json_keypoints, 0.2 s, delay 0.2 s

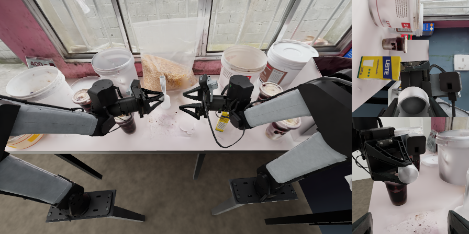R 285 -69 188, 26 96 -7, 96 -27 -7, 71. L 304 22 197, 32 -94 -10, 3 -9 100, 27. Camera -87 -20 584, 60 -2 -80, -8 -100 -3
{"right": {"points": [253.2, -184.7, 196.2, 240.7, -57.0, 191.4, 328.6, -81.4, 185.3]}, "left": {"points": [264.9, 135.0, 208.3, 304.3, 19.8, 220.1, 302.9, 24.2, 173.1]}}

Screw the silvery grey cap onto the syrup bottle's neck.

{"right": {"points": [263.6, -170.8, 204.0, 240.9, -44.5, 203.5, 330.3, -61.2, 202.6]}, "left": {"points": [262.0, 124.3, 206.0, 293.5, 8.3, 214.5, 293.2, 8.5, 194.5]}}
